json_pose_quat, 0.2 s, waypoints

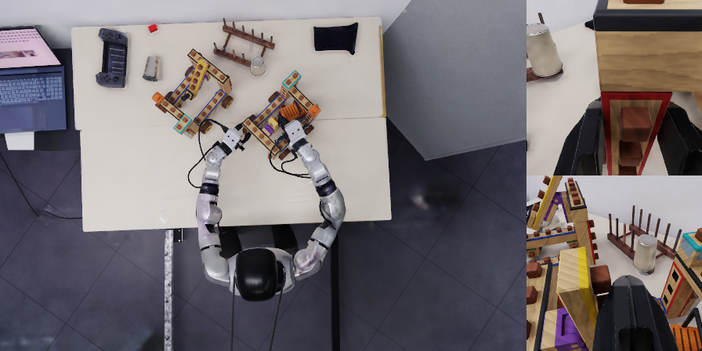R 483 -102 241, 84 47 -27, 49 -87 0, 0. L 480 6 138, 63 -74 -24, -76 -65 1, 31. Camera 240 -24 1505, 5 -1 -100, -9 -100 0
{"right": {"position": [0.483, -0.102, 0.241], "rotation": [0.153, -0.770, -0.201, -0.586], "gripper": 0.000}, "left": {"position": [0.480, 0.006, 0.138], "rotation": [0.259, 0.718, -0.327, 0.558], "gripper": 0.031}}

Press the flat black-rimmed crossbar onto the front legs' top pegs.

{"right": {"position": [0.473, -0.089, 0.247], "rotation": [0.159, -0.768, -0.206, -0.586]}, "left": {"position": [0.476, 0.011, 0.138], "rotation": [0.264, 0.715, -0.328, 0.559], "gripper": 0.000}}
